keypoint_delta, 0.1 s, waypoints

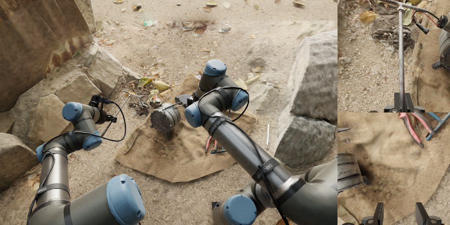R 115 813 501, -14 99 -9, 58 0 -81, 45. L -302 900 561, 26 86 44, 94 -11 -33, 8. Camera 1110, -1 83 55, 100 1 0

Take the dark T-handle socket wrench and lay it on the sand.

R501500500496499503500499495 L471571497491499510505497502
